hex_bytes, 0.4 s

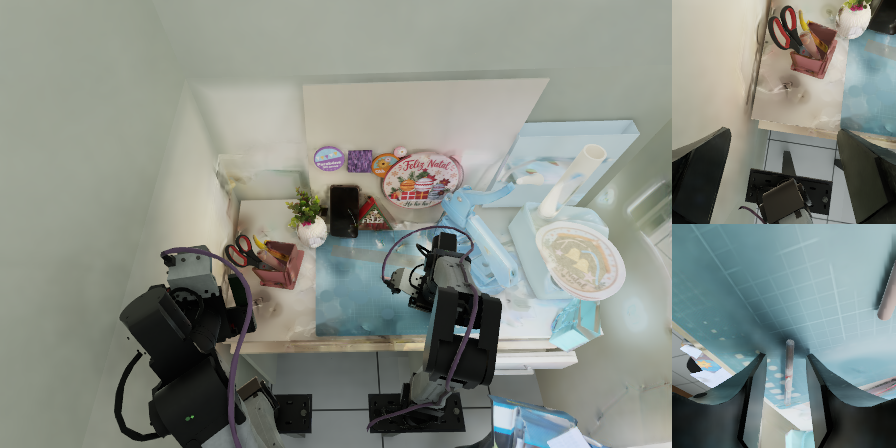R 246 972 322, 0 100 0, 34 0 94, 32. L -220 633 224, -13 56 82, 99 0 16, 87. Camera 985, -2 86 51, 100 2 0

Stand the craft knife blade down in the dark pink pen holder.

7FC82178F7927F1800AD5800800800800800800000
